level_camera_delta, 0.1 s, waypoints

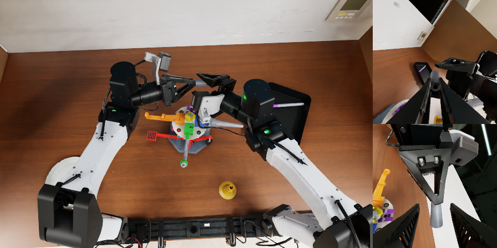R 36 590 351, -74 21 64, 20 -83 51, 57. L 11 584 352, 94 11 33, 32 -65 -69, 16. Camera 903, 0 93 37, 100 0 0

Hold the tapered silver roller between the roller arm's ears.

R500500501499500500499 L500500499500500500484
